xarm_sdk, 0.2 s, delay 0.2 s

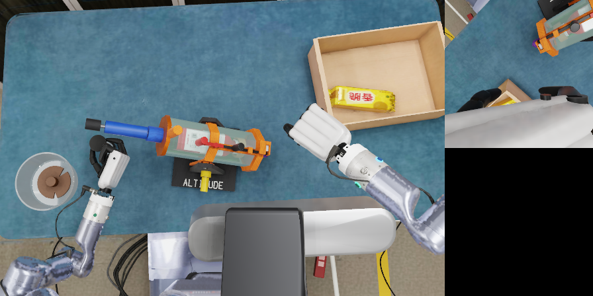R 374 -189 321, 0 0 -100, 61 79 0, 50, tips -32 71 150, -33 133 148, -39 82 103, -49 85 83, -67 89 78. L 414 330 92, 70 52 -50, 60 -80 1, 35, tips 39 75 144, 44 125 139, 48 81 97, 58 84 76, 74 85 68. Camera 220 1 1124, 17 0 -99, -3 -100 0
right.set_servo_cartesian([374.4, -188.6, 320.7, 180.0, 0.0, 142.1])
right.set_gripper_position(407)
right.move_thumb(-32.0, 70.7, 150.1)
right.move_index(-33.3, 132.9, 148.0)
right.move_middle(-38.6, 81.5, 102.5)
right.move_ring(-49.4, 84.8, 83.4)
right.move_little(-66.6, 88.8, 77.5)
left.set_servo_cartesian([413.6, 329.5, 91.9, 179.3, -60.1, 37.5])
left.set_gripper_position(285)
left.move_thumb(38.9, 74.5, 144.2)
left.move_index(43.6, 124.9, 139.2)
left.move_middle(48.1, 81.4, 96.8)
left.move_ring(57.9, 83.7, 75.9)
left.move_little(74.2, 85.2, 68.4)

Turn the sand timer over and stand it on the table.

right.set_servo_cartesian([374.5, -188.7, 320.7, 180.0, 0.0, 142.1])
right.set_gripper_position(458)
right.move_thumb(-31.9, 71.5, 149.8)
right.move_index(-33.3, 132.4, 147.9)
right.move_middle(-38.5, 81.5, 102.4)
left.set_servo_cartesian([413.3, 329.0, 88.4, 179.0, -60.1, 37.8])
left.set_gripper_position(172)
left.move_thumb(38.9, 74.4, 144.2)
left.move_middle(48.0, 81.4, 96.6)
left.move_little(74.3, 85.2, 68.5)
